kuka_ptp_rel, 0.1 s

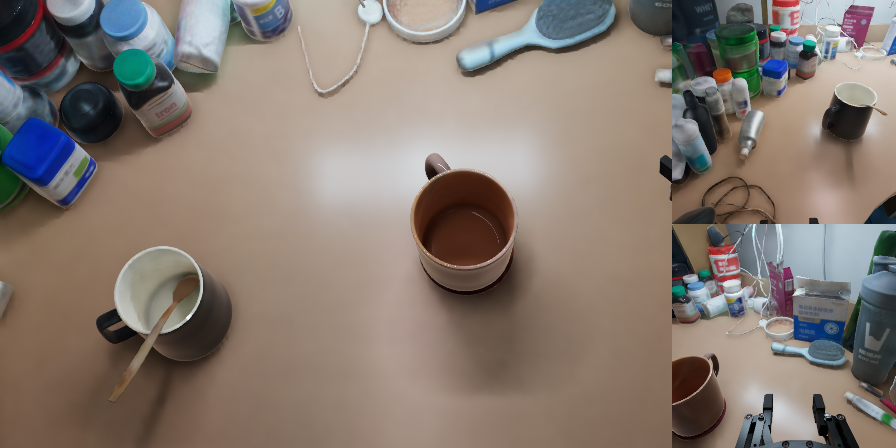R joints -38 18 30 -122 26 16 32, 377 -313 156, 90 34 -26, 34 -94 -6, 38. L joints 53 25 -55 -118 -24 24 -59, 255 425 141, 75 -33 -58, -40 -92 2, 39. Camera 139 -44 884, 36 5 -93, -28 -95 -16

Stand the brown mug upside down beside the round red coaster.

R: PTP_REL {A1 3.30, A2 3.67, A3 -0.37, A4 2.67, A5 2.66, A6 1.59, A7 4.00}
R: GRIP(37.3)
L: PTP_REL {A1 -0.66, A2 0.52, A3 0.66, A4 0.90, A5 -0.62, A6 -1.42, A7 -1.09}
L: GRIP(37.1)
